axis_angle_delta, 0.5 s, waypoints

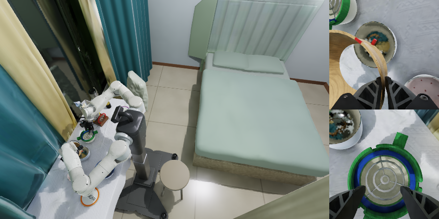R 475 -83 115, 25 30 -92, 83 -55 5, 53. L 447 182 166, 24 -19 -95, -75 59 -31, 3. Camera -374 658 1519, 10 -62 -78, -99 -16 0

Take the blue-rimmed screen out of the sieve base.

right position: 1.9 1.3 -0.7; rotation: -0.58 0.51 0.63 17.3; gripper: 5.3
left position: 0.1 0.0 0.0; rotation: -0.51 -0.60 -0.62 0.1; gripper: 0.0
